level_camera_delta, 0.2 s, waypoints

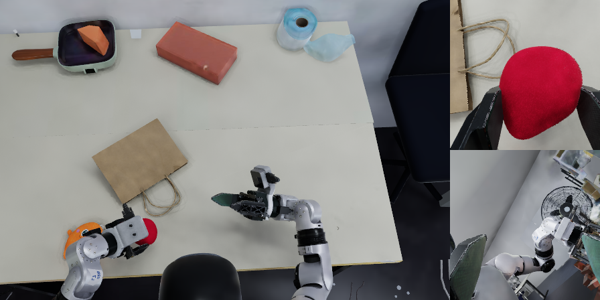R -4 775 255, -85 -51 -8, -49 75 45, 80. L -205 900 221, 47 78 42, 43 21 -88, 56. Camera 983, -1 90 44, 100 1 0

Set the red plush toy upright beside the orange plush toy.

R500500500500500500501 L482523498481489507459
